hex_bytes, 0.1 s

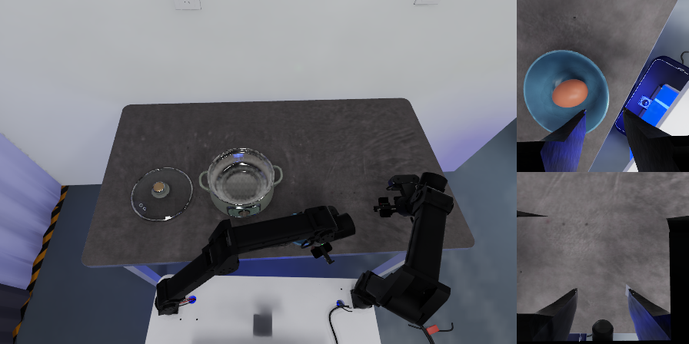R 443 827 383, -2 91 41, 100 -1 6, 54. L 187 887 293, 7 97 22, 48 16 -86, 38. Camera 986, 1 85 53, 100 -2 0

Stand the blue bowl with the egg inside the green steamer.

80080080080080080066E800800800800800800975
